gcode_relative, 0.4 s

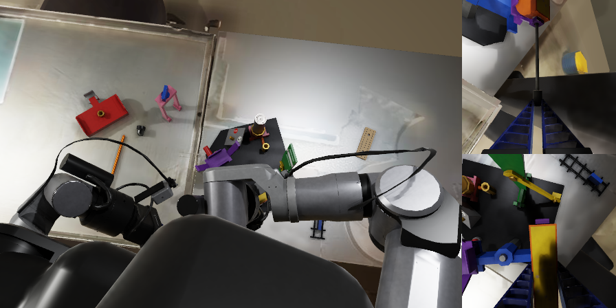R 234 -10 139, 21 -17 -96, -62 -78 0, 30. L 97 107 146, -2 -78 -62, -44 -56 71, 12. Camera 140 -1 973, 23 9 -97, 35 -94 0

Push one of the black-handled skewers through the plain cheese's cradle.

T1 G91 G1 X0.3 Y-0.1 Z-0.1 A0.0 B0.0 C0.0 S0.5
T2 G91 G1 X27.7 Y-21.3 Z0.1 A0.0 B0.0 C0.0 S0.0
